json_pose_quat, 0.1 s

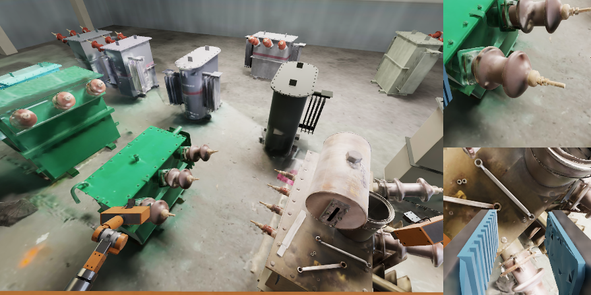R 328 -586 333, 30 0 -95, 25 -96 8, 28. L 522 387 163, 73 0 -69, 1 -100 0, 88. Base. Camera 59 1 969, 73 0 -68, 0 -100 0
{"right": {"position": [0.328, -0.586, 0.333], "rotation": [0.019, 0.980, 0.132, 0.149], "gripper": 0.028}, "left": {"position": [0.522, 0.387, 0.163], "rotation": [0.000, -0.918, -0.005, -0.395], "gripper": 0.088}, "base": [0.000, 0.000, 0.000]}

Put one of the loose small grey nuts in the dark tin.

{"right": {"position": [0.304, -0.565, 0.337], "rotation": [0.011, 0.982, 0.122, 0.143], "gripper": 0.027}, "left": {"rotation": [0.001, -0.918, -0.005, -0.396]}}
